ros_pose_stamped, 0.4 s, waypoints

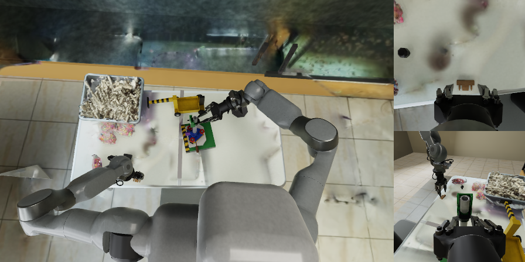R 498 40 274, -27 77 -58, 94 34 1, 31. L 233 371 38, 1 0 -100, -10 -100 0, 65. Camera 70 47 1388, 32 0 -95, 5 -100 1
right_pose: {position: {x: 0.4980, y: 0.0403, z: 0.2739}, orientation: {x: -0.508, y: -0.729, z: -0.267, w: 0.374}}
right_gripper: {position: 0.0308}
left_pose: {position: {x: 0.2334, y: 0.3713, z: 0.0376}, orientation: {x: 0.999, y: -0.049, z: 0.004, w: 0.001}}
left_gripper: {position: 0.0647}

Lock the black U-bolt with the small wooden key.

right_pose: {position: {x: 0.4980, y: 0.0403, z: 0.2739}, orientation: {x: -0.508, y: -0.729, z: -0.267, w: 0.373}}
right_gripper: {position: 0.0000}
left_pose: {position: {x: 0.2337, y: 0.3712, z: 0.0120}, orientation: {x: 0.999, y: -0.048, z: 0.005, w: 0.002}}
left_gripper: {position: 0.0658}
